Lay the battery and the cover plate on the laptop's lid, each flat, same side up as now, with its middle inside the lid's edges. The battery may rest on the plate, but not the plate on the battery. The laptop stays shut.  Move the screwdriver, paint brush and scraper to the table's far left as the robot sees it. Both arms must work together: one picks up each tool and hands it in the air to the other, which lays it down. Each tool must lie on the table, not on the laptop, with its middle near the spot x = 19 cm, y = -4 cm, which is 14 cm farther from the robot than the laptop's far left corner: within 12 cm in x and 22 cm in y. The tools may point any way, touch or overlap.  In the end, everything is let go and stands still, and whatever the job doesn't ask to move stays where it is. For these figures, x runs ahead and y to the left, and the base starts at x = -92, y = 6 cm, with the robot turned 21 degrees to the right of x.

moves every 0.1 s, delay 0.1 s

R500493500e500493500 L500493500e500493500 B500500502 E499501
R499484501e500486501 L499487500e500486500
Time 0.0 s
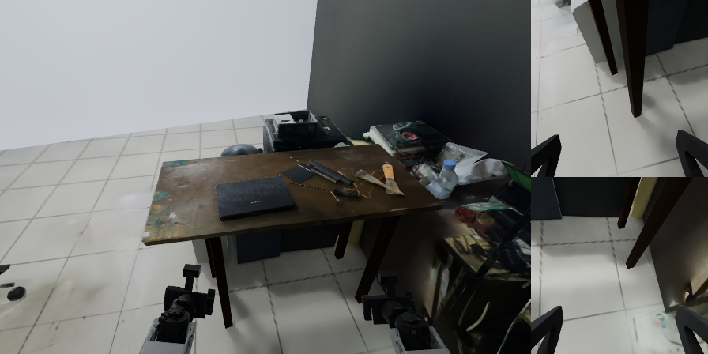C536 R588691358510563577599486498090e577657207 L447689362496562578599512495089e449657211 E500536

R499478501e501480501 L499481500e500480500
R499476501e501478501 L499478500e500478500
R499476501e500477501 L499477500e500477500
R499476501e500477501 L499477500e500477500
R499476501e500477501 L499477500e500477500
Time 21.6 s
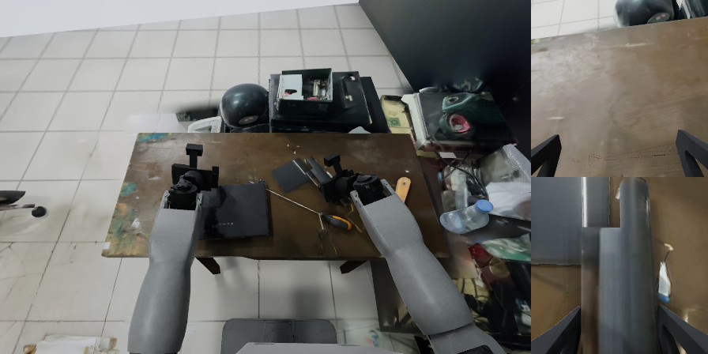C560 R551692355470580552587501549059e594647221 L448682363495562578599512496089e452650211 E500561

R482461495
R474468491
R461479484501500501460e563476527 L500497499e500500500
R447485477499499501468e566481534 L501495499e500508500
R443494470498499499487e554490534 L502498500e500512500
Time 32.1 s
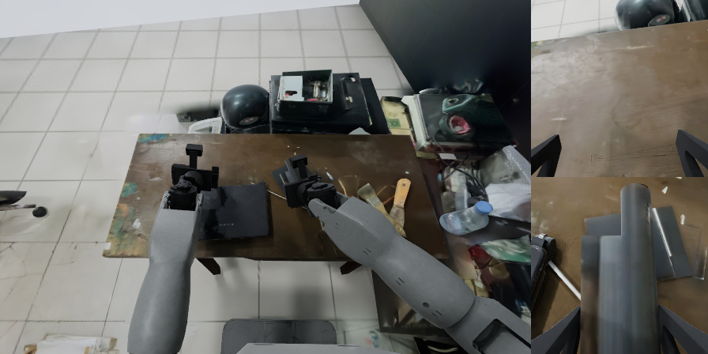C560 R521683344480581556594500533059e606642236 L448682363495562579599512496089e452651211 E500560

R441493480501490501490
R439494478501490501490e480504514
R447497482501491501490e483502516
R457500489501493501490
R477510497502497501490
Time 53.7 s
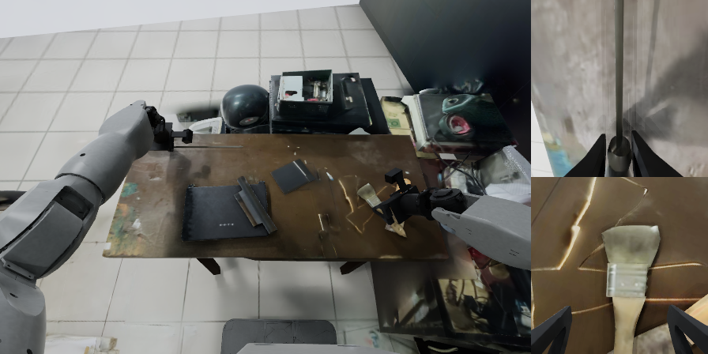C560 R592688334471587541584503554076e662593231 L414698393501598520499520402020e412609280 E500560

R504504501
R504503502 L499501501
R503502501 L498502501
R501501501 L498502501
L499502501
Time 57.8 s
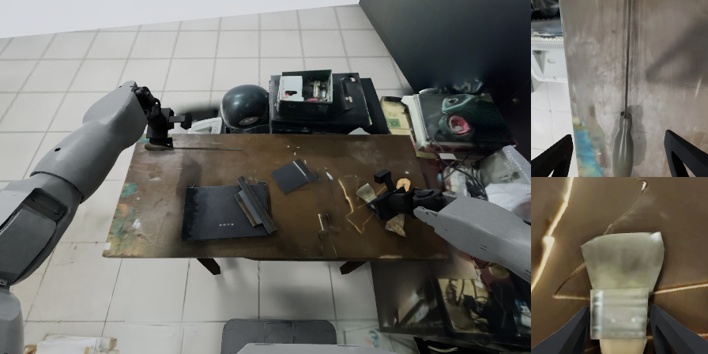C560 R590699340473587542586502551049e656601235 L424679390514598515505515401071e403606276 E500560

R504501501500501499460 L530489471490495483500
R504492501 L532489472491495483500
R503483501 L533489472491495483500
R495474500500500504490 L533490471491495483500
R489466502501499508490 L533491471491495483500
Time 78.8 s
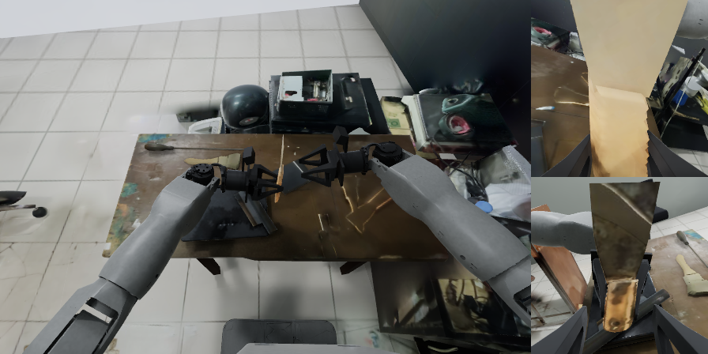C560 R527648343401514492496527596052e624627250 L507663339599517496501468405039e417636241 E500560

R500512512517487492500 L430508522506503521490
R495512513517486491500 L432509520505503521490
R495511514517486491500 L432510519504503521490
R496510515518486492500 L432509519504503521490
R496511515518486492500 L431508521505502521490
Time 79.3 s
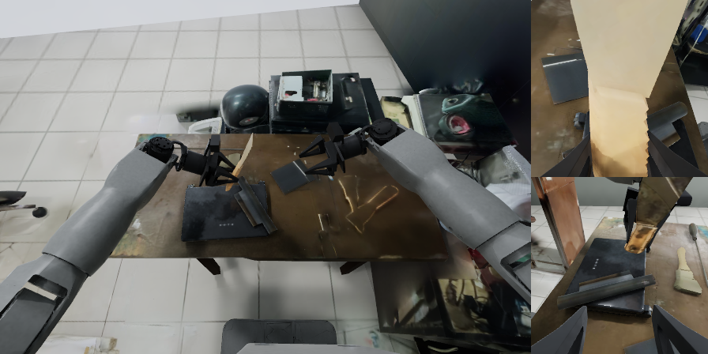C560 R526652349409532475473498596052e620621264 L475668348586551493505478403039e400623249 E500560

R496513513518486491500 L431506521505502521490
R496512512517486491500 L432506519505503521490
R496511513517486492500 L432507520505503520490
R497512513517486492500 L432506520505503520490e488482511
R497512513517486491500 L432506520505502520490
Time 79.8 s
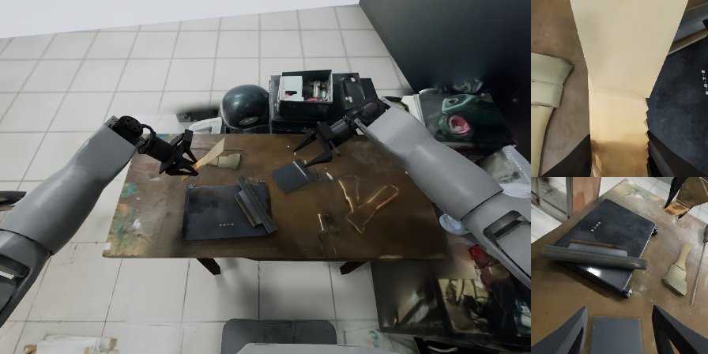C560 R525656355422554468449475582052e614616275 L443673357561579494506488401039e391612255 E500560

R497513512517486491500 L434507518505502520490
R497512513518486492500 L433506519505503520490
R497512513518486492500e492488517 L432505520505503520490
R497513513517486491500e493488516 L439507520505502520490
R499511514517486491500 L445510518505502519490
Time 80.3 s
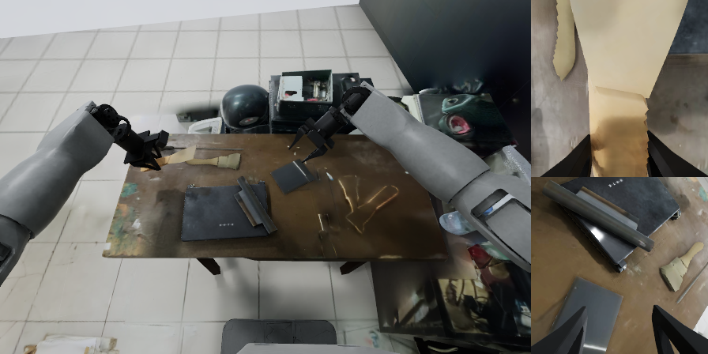C560 R524662361440574469426463555052e610611283 L411679365529596499503498400039e389605260 E500560

R498510515518486492500 L464521512504502517490
R498511513518486492500 L478531507504502516490
R497514511517485491500 L493534503503502513490
R497514511517485491500 L503534501502502510490
R496512511517486492500 L504526501501501505490
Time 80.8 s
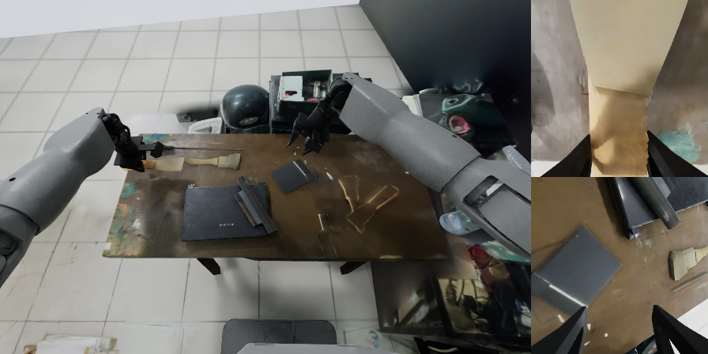C560 R523666369457589483411461522052e606607288 L399692369502600505498505400039e391605263 E500560

R496511511517486492500 L502520500
R498513511517486491500e501491508 L497513500
R497514510517485491500e504487509 L496509499
R500512512518485491500 L497504500
R501512513518486492500 L497502500
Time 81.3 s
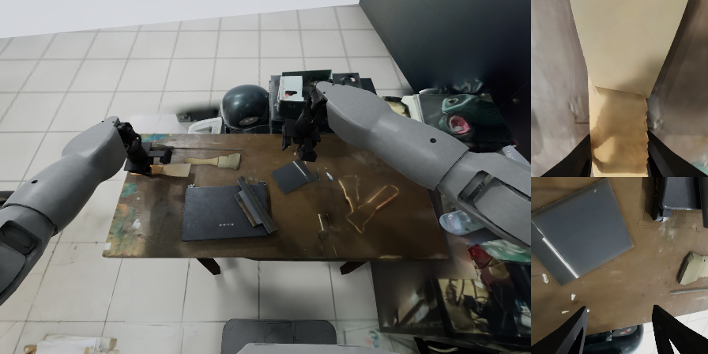C560 R520670375472596503405472487052e606604291 L400697369501600505499505400039e394608264 E500560

R502522506517486491500e507492504 L497502500
R501529500517486491500e510487506 L497502500
R504527502517487491500 L497502500
R505521507518488493500 L498501500
R503517504513491495500 L498501500
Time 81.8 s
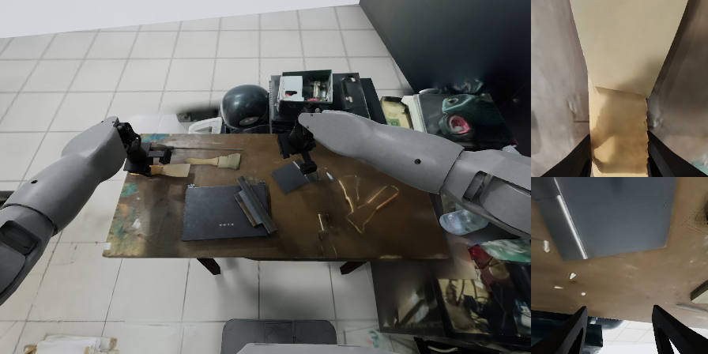C560 R520680378481594528409493459052e608600292 L400698369501600505499505400039e394608264 E500560

R503517498507494496500e503493504 L499501500
R502511498503497497500e501493505 L498502500
R501501503502498498500 L498502500
R499497505
R501501502
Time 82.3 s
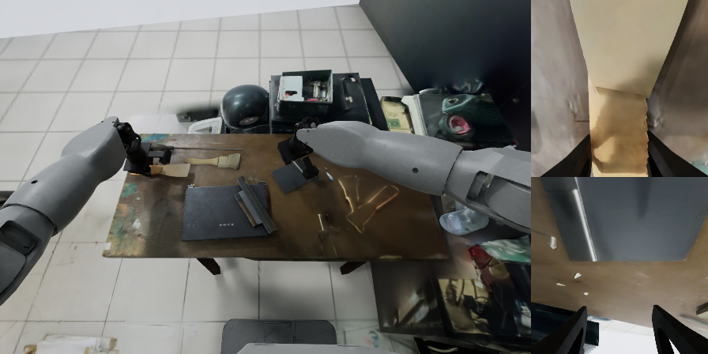C560 R521684378482593532411499454052e609598293 L400698369501600505499505400039e394608264 E500560

R502505499 L499501500
R502506498 L499502500
R501506499
R500504499
R500504499
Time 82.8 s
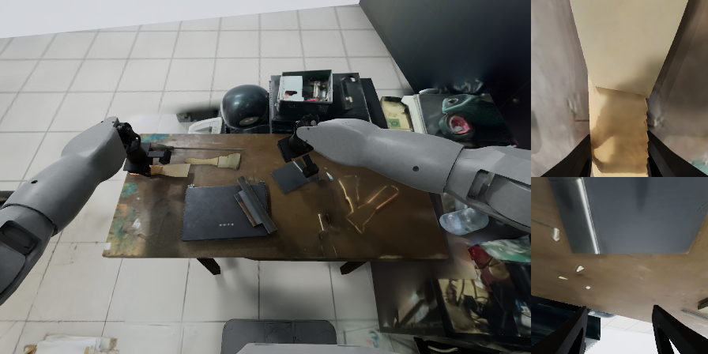C560 R521683378483593532411499454052e607599294 L400698369501600505499505400039e394608264 E500560

R501504499
R501504499
R500503499
R500503499
R496517504500501500500 L500501500500500501524
R491531508 L500501500500500501524
R489534509501501499500 L501496500500500500522
R487534502 L500491500500500500505
R491527498 L503479498501500499500
R496520498 L502468495502500499500
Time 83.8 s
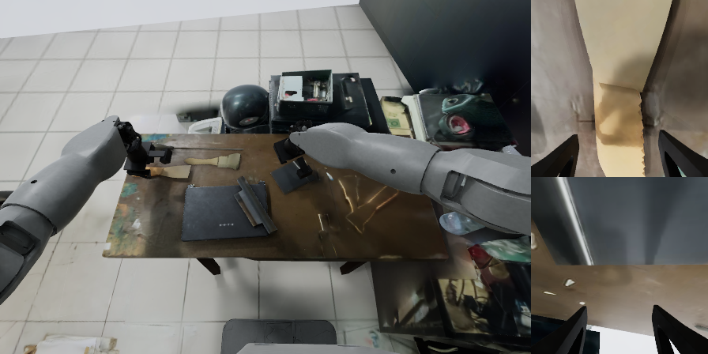C560 R517695382483593533411500455052e600602294 L402694369501600505497505400061e392607262 E500560

R499513499 L499472495
R503513499e496512494 L504479487504502498500
R502514498e496513493 L514481480506504496500
R501515494 L512490479504503497500
R502513494 L510495477505503498500
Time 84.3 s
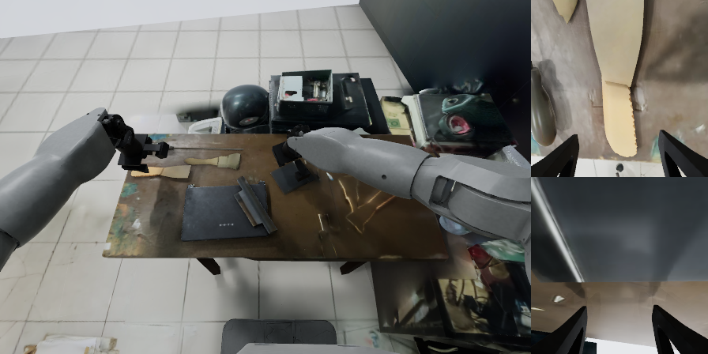C560 R518699383483593534410500456052e597605293 L406681364506599513493514401061e382602253 E500560

R500509496 L516493476508504496500
R499509496 L520493473507505496500
R501509493 L515495472507504497500
R502509491 L518493472508505495500
R503510489 L517494473506505496500
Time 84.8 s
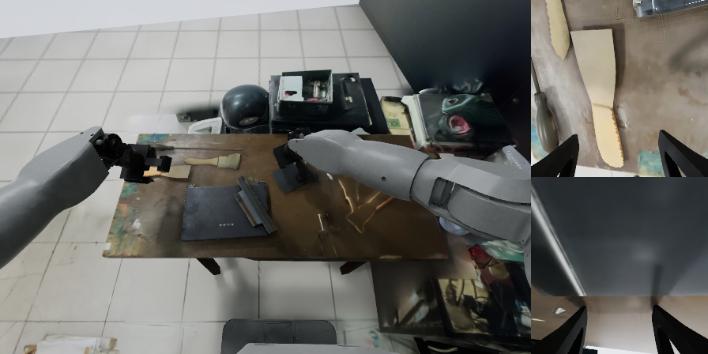C560 R518699383483592534410500456052e598606293 L416676354516594529488531406061e373597240 E500560

R504510485 L516496471507504496500
R505510481498500500500 L521494471509505495500
R506510482 L517497471506505496500
R507510480497500499500 L516499471506505496500
R508509478497500498500 L520496471509505495500
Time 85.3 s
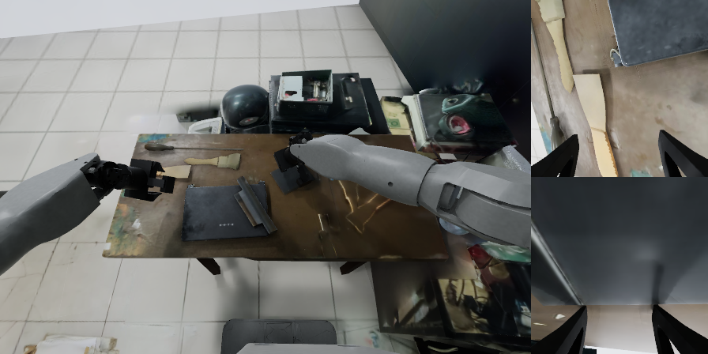C560 R519699378483592535410500456052e602606291 L425672343526587542483546413061e366588228 E500560

R508509480497500499500 L517498471507505496500
R508509480 L516502469506505497500
R508509478497499499500 L519500470508506495500
R509510480497500498500 L517501471506506496500
R509510480497500498500 L515504469506505497500
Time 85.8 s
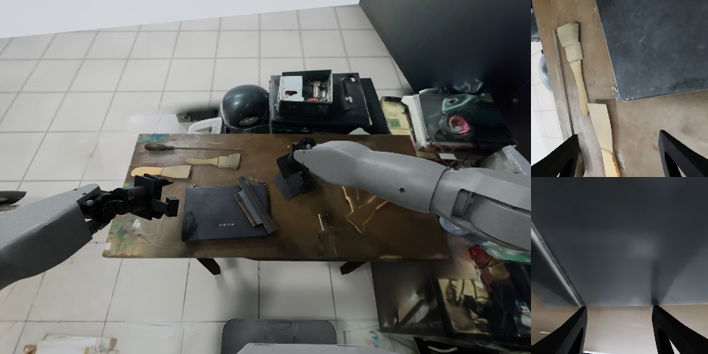C560 R521699372484593533410500456052e607607288 L435669331538577551480561423061e362580221 E500560

R508510477497499499500 L519503469509505495500
R509510479497499499500 L518505469507506496500
R509510479497500498500 L516508467506506496500
R508510478497500499500 L518505469509505495500
R508510479497500499500 L516505471507505496500
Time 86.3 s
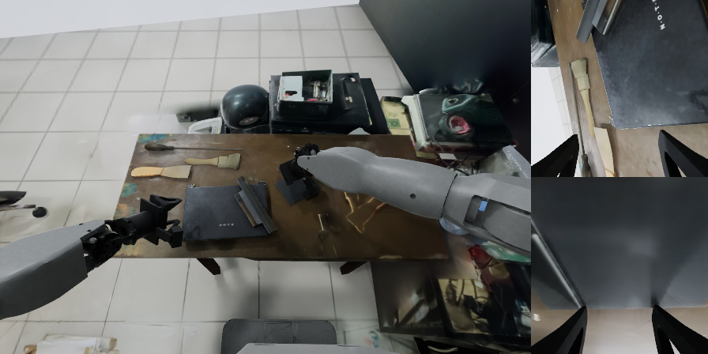C560 R524699365484594532410500456052e611607286 L444669319549562561480576438061e359575216 E500560

R509510479497500498500 L517508468506505496500
R508509477496500498500 L519506469509506495500
R507509479497499499500 L517506471508505496500
R509510479497499499500 L517508469506505496500
R509509478497500498500 L520505469509506495500
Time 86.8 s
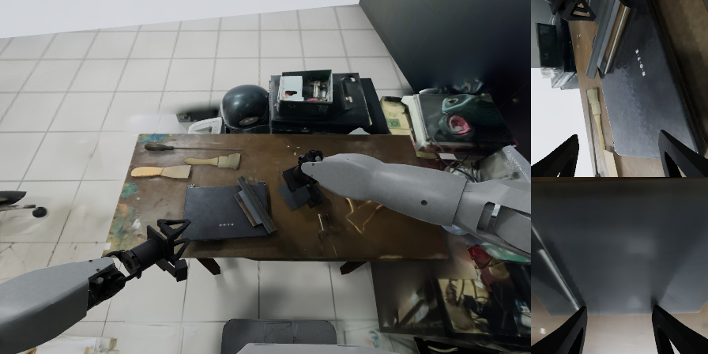C560 R526699358485594529410500455052e616607283 L452671304559549564480585452061e359575212 E500560

R509509480497500498500 L518505473508505495500e503511488
R508510479496499498500 L519508471506504495500e505516486
R508509477496500498500 L523509467508505494500
R507508480497500499500 L519510472506504495500
R509509478497499499500 L519512475505503496500
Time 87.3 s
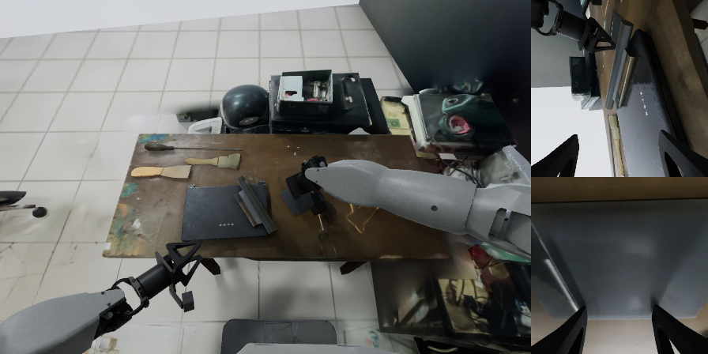C560 R529699351487596526410500456052e620607280 L462672290569533564485593468061e361580207 E500560

R510509476497500498500 L523508478508504495500
R508508481497500499500 L517506486506503497500
R507509479497499499500 L520510486504502497500
R508508476497499499500 L525510486506503497500
R511508473496500498500 L529512489506502497500
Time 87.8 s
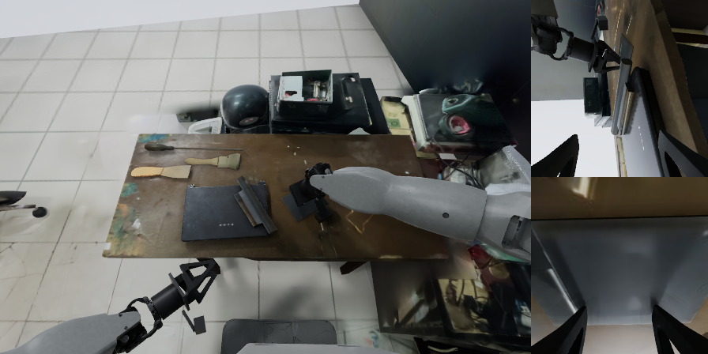C560 R532699345488596524410500455052e624607277 L471674283576521562488597481061e366590202 E500560

R511508472496500498500 L534513491505502496500
R510508472496500499500 L535513498504501496500
R510508473497500499500 L534513504503501497500
R510508473497500499500 L535512507503501498500
R510507472 L534513508503501499500
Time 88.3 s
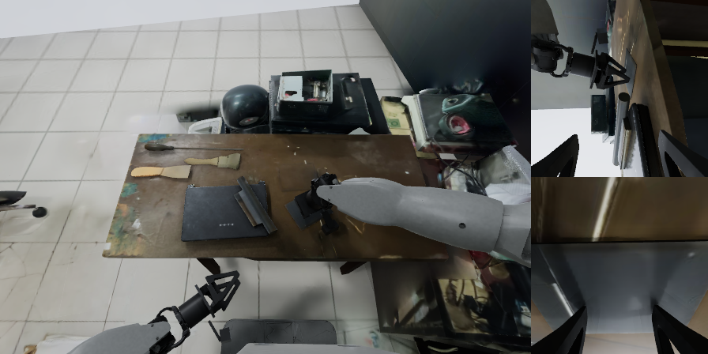C560 R536699334490597521410500456052e629606273 L487681279579514560493599487061e375605199 E500560

R510507472 L534514507503500498500
R511507473 L535514506502500498500
R510507474 L536513506502501498500
R510507474 L535513507503501499500
R510507474 L534513509503500499500
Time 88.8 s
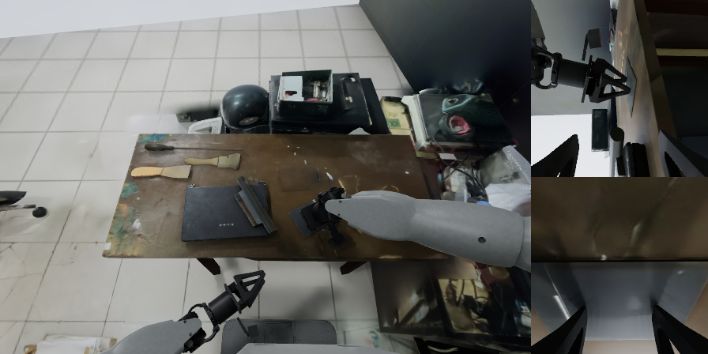C560 R539699324490597520410500456052e635606267 L504687281580509559495600492061e386619199 E500560

R511506473 L535513508502500498500
R509499478e511503484 L536513507502501498500
R507491484e510502487 L536513506503501498500
R503484494 L533511507503501499500
R501482501 L528510506502500499500
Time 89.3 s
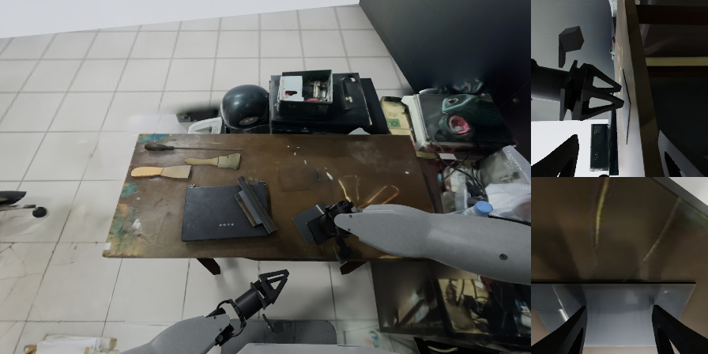C560 R543697314491598517410499455052e640605262 L520694282582505557497600495061e399630201 E500560

R501483508 L523508506502500499500
R501485512 L517507505
R501490510 L514505504501500499500
R500493508 L511504504
R500495506 L510504504
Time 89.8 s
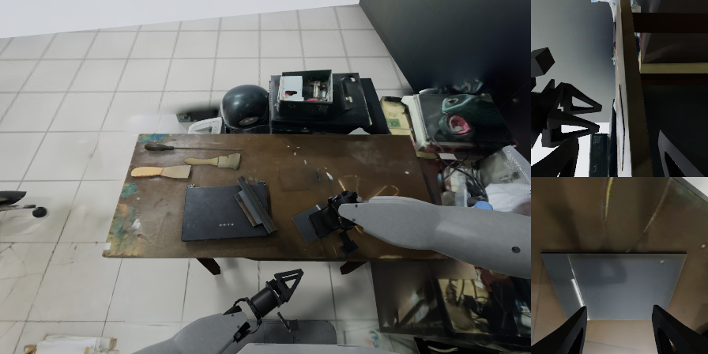C560 R543689319490598518410499456052e641602264 L528697284582504557498600497061e406636203 E500560

R500496505e500494508 L509503503501500499500
R500496505e500493509 L508503503
R500494509 L508503502
R499495508 L508503502501500500500
R500498504 L506502502
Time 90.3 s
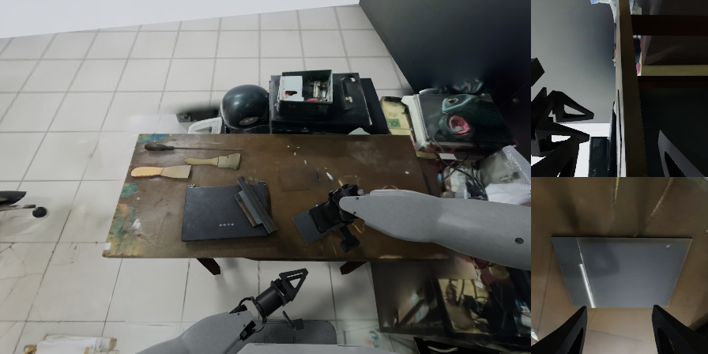C560 R543687321491598518410500456052e641600266 L531698284582503557499600498061e409637203 E500560

L504501502
L501501502
L501501502
L501501502
L501500502
L501500502
L501501502
L501501502
L501500502
L501500502
L501500502
L501500502
L501500502
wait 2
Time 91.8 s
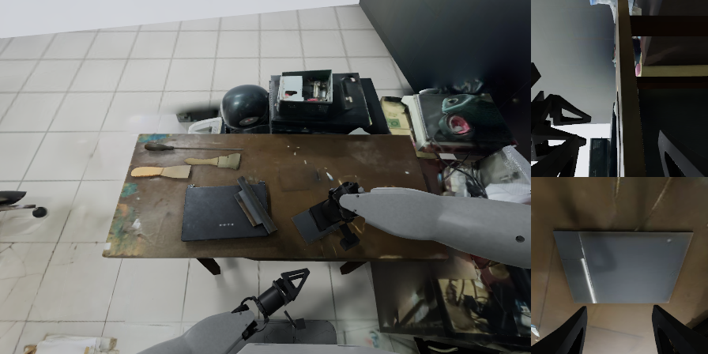C560 R543686322491598518410500455052e641600267 L531699284582502557498600498061e410638204 E500560

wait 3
L500502500
R494508512 L501502500500501500476
R488514524 L502502500500501500476
R484516533502501500500 L502501501500501500487
R481514533
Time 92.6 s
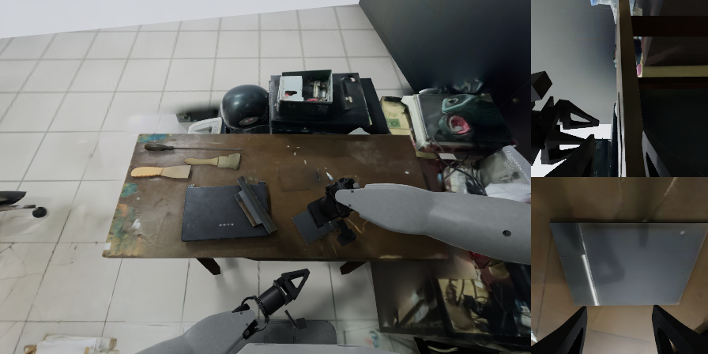C560 R541691328491598518410500456052e636602270 L532698285582502557499600499036e410638204 E500560

R483514530502501501500 L500502499
R486515528 L500502499
R491516518 L500503499
R496516510 L500503499
R498515503 L500502500
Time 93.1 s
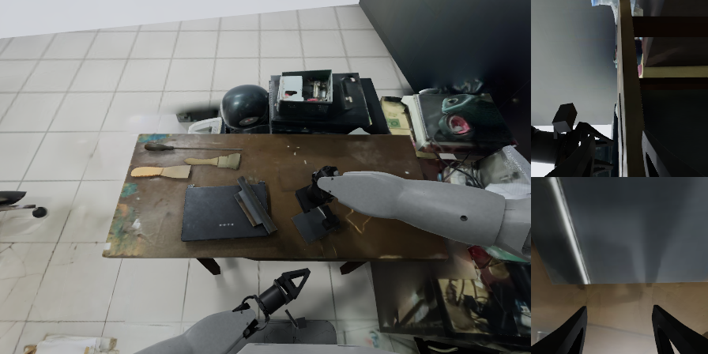C560 R535697340490598520410499457052e628605275 L532698285583502556499600499036e411638205 E500560

R499515500 L500503499
R502513498 L500503499
R503510497 L500502500
R503508491499501499500 L500502500
R504506488 L500503500
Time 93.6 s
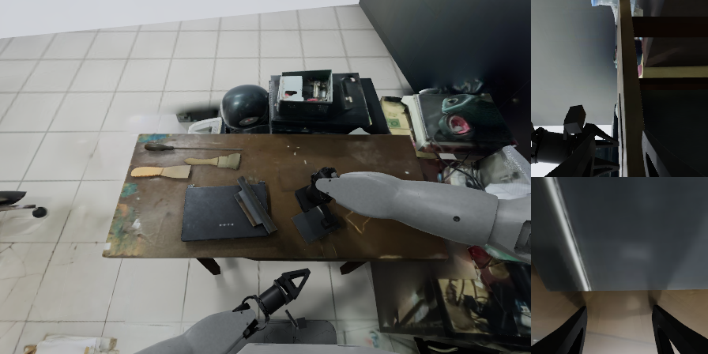C560 R535700341490597521409500458052e627606275 L532698285583502556499600499036e411638204 E500560

R506505483 L500502500
R506505478 L500502500
R510505477498500500500 L500502500
R510505477 L500502500
R510505476 L500502500
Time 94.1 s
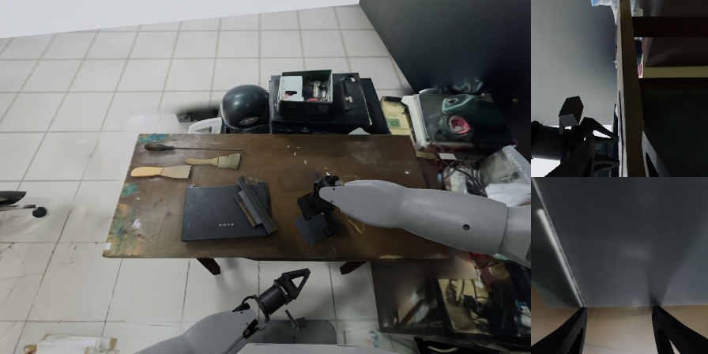C560 R538699333490597520409500458052e631606272 L532698285583502556499600499036e411638204 E500560

R510505475 L500502500
R510505475 L500502500
R510506475
R510506475 L499502500
R510506475 L499502500
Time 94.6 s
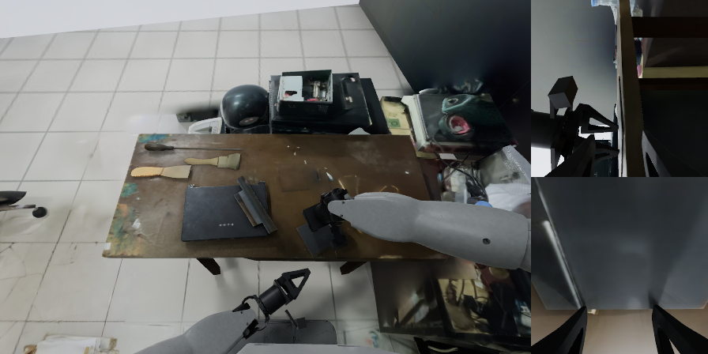C560 R541699323490597520409500458052e636605266 L532698285583502556499600499036e411638205 E500560

R509502477e511505483 L500502500
R508497480e510504484
R505490486 L499502500
R502482496 L499502500
R501482501 L500502500
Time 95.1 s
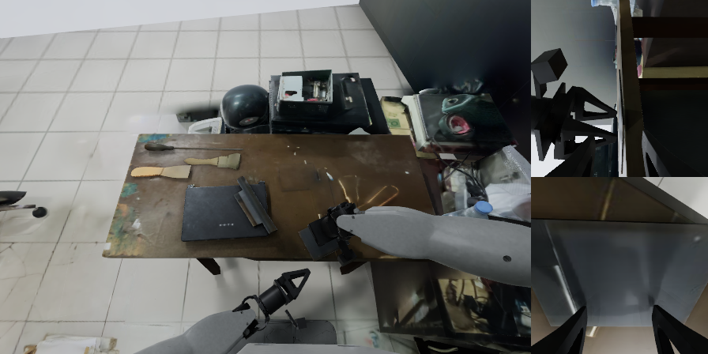C560 R544696313491598517409499458052e641605261 L532698285583502556499600499036e411638205 E500560

R501483505 L500502500
R501487506 L499502500
R501490505
R500492504 L500502500
R501493503 L500502500
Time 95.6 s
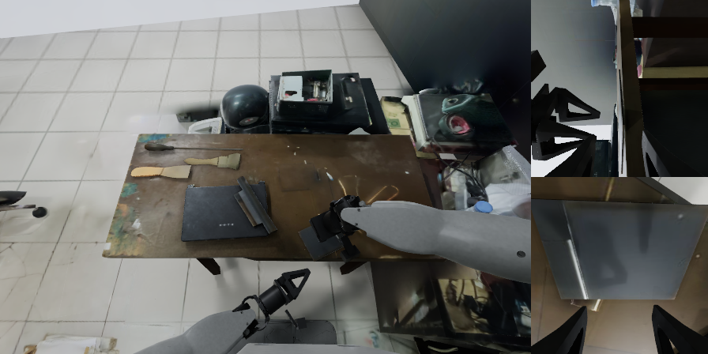C560 R544690315491598518409499458052e642603262 L532698285583502556499600499036e411638205 E500560

R501494503 L499502500
R501493503
R500493503e501494507
R500496503e501494507 L500502500
R500497505 L500502500
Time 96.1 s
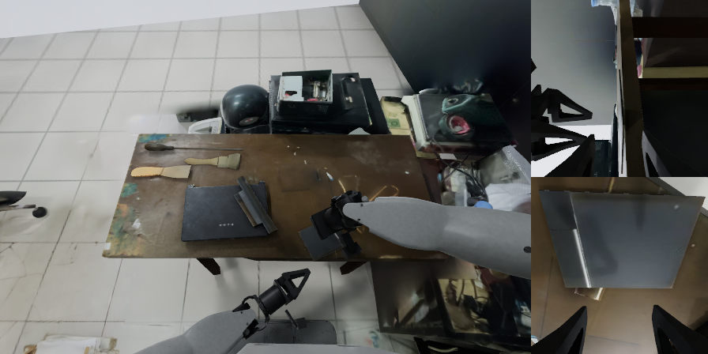C560 R544686316491598518410499457052e643601263 L532698285583502556499600499036e411638205 E500560

R500500502
L499502500
hold
hold
L499502500
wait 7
R496511511500501499500
R492520521500502499500
R489525525500503500500
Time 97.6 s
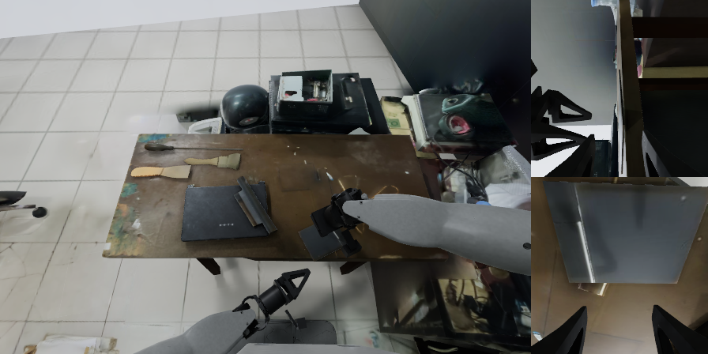C560 R544689321493598518409501460052e641601265 L532698285583502556499600499036e411638204 E500560

R486524522
R492522513
R496520505500501499500 L500502500
R498518500
R499517498
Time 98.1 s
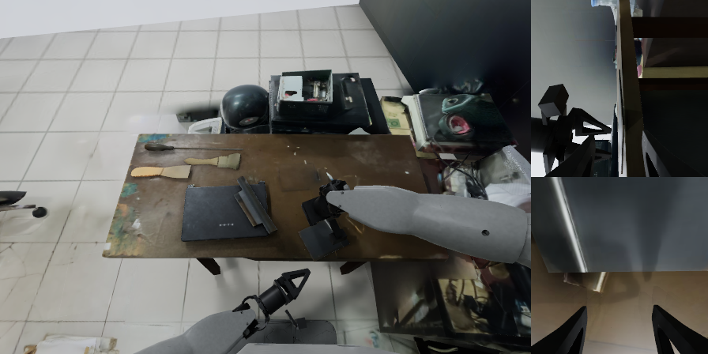C560 R540696329492598520408500462052e634605269 L532698285583502556499600499036e411638204 E500560

R502516495
R501512494
R502508492
R504506489
R504505486
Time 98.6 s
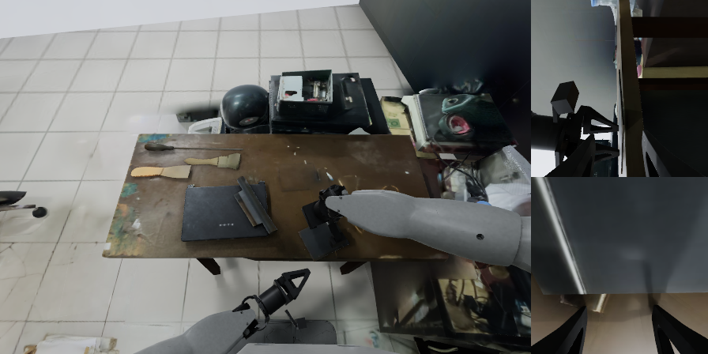C560 R541700327492598520407501462052e634606268 L532698285583502556499600499036e411638204 E500560

R505506484
R506506484
R506506483e507506487
R506506483e507507486
R506507481
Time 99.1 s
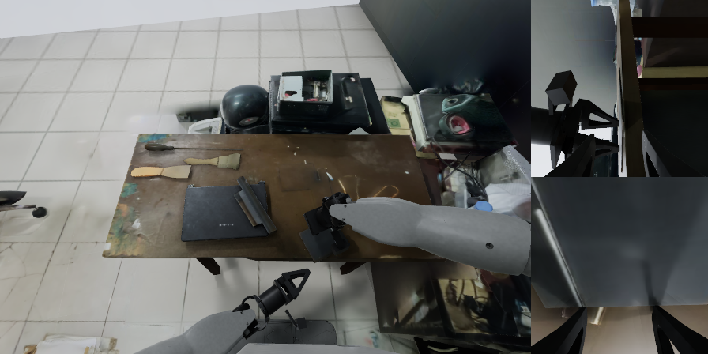C560 R542700322492598520407500462052e637607265 L532698285583502556499600499036e411638205 E500560

R506506482
R506506483
R505506487
R503506490
R502500493
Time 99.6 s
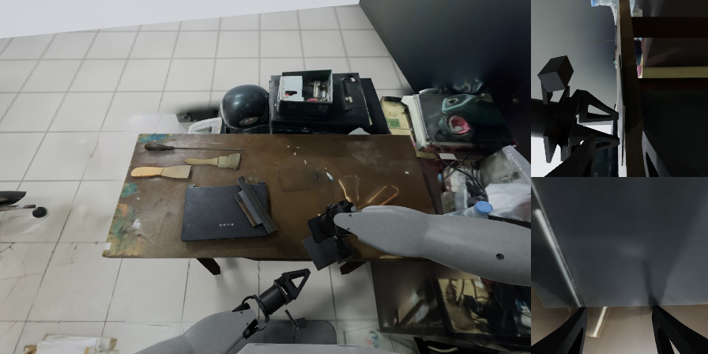C560 R543699317492598520407500462052e640606261 L532698285583502556499600499036e411638205 E500560

R502493495
R508484498 L502502501
R514477501 L504502502
R526480504 L507501505
R535484509 L510500507
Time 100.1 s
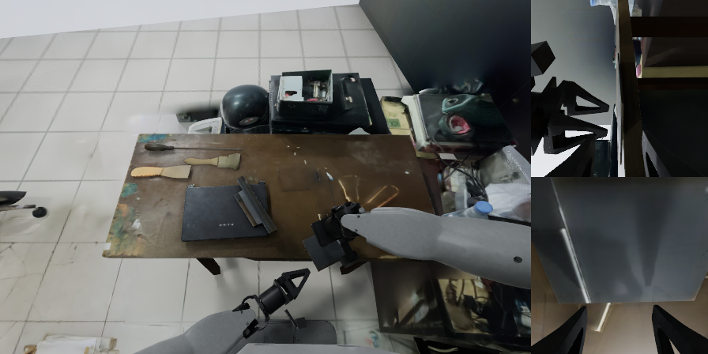C560 R548692314492598518408500461052e644603259 L533699285583502556498600498036e411639205 E500560

R539488508 L512500508
R527494505 L509501505
R526494505 L508502505
R527491505 L509502505500499500500
R531488506 L511502506
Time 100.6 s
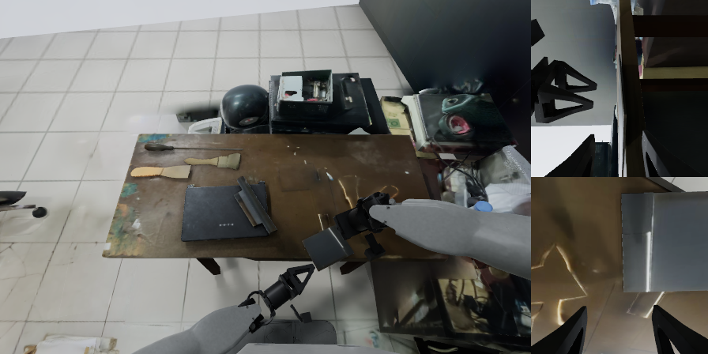C560 R561687316491598517408498461052e653594254 L537699288582502557498600498036e414640207 E500560

R528492507 L509500505
R523494505 L507500505
R518496503 L505501504
R517496503 L505502504
R515496503e507489497 L506501503
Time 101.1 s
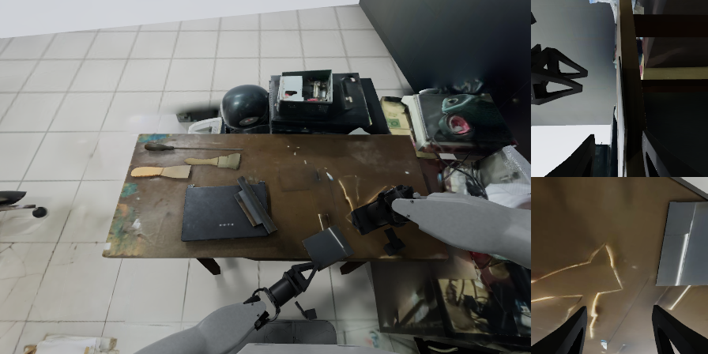C560 R573683318492598518408499462052e658588250 L540698290582502557499600498036e417642208 E500560

R513497503e506490498 L505501503
R510496505 L504501502
R508498503 L504502502
R508499502 L504502502
R508499501 L504501501
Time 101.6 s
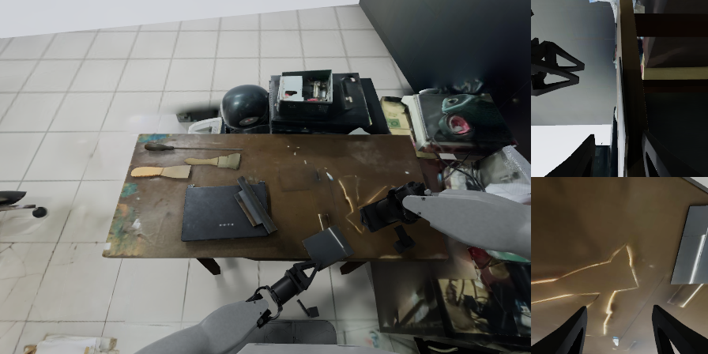C560 R577682319492598518407500462052e660585249 L541699291582502557499600498036e418642208 E500560

R508498501 L504501501
R505499501 L503501501
R502501501 L502501501
L502501500
L502502500
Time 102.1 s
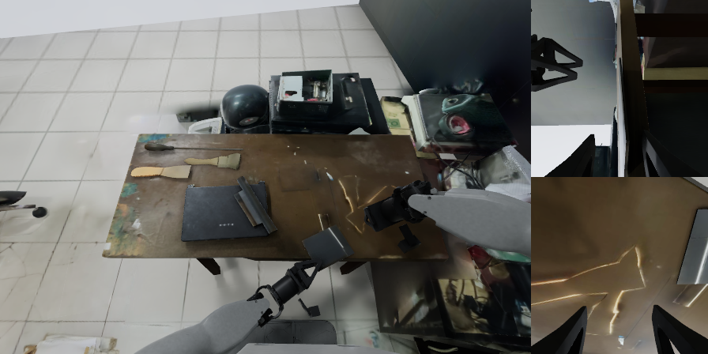C560 R580681319493598518407500462052e661583248 L541698292582502557499600498036e419642209 E500560

L502502500
hold
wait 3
L500502500500500500463
L500503500500500500463
L500504500500500500478
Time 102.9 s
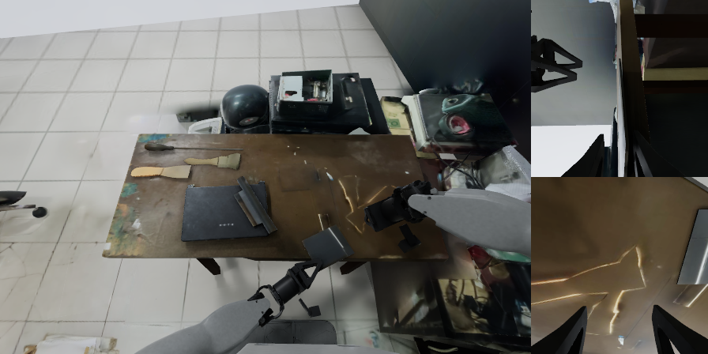C560 R580681319493598518408500462052e661583248 L542699292582502557499600498003e419643209 E500560

L500503501
L500502501
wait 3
L500494500
L500486500
L498473500
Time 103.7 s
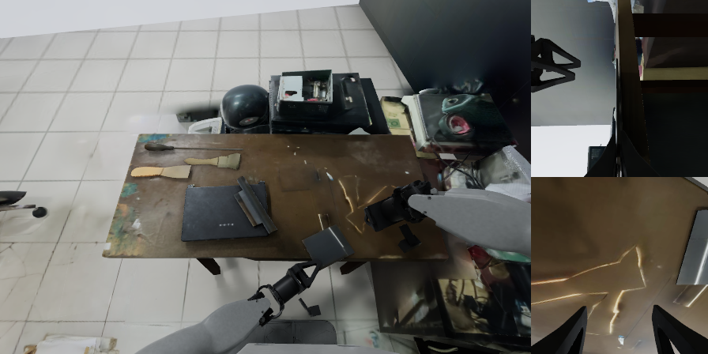C560 R580681319493598518408500462052e661583248 L543697292582503557498600498003e418642209 E500560

L494463500
L483467502500496500498
L474474502500494500498
L462487501500492500498
L454495501499490501498
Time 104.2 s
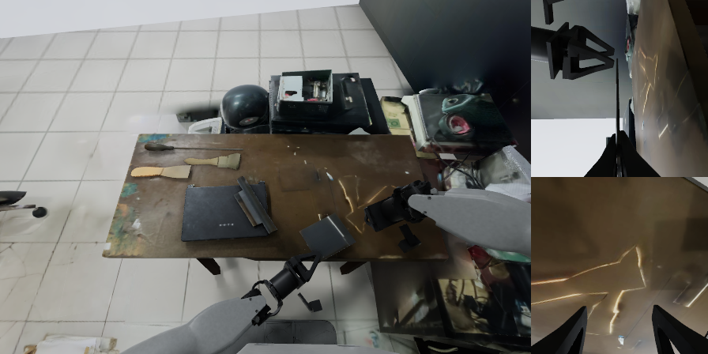C560 R580681319493598518408500462052e661583248 L535681294578501562499600500003e409637206 E500560

L446500503499487501498
L443503503499487500498
L443504503499487500498
L443505503499487501498
L443503503500487500498
